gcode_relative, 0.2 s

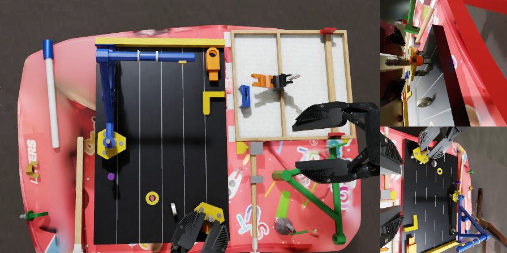R 360 -227 198, -3 76 -65, 100 4 0, 50. L 227 -88 75, 76 -43 -49, 49 87 0, 20. Camera 301 7 858, 14 -8 -99, -1 -100 8

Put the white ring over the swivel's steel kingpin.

T1 G91 G1 X0.0 Y0.0 Z0.0 A0.0 B0.0 C0.0 S49.9
T2 G91 G1 X-1.1 Y1.6 Z0.6 A0.1 B0.1 C-0.2 S22.2
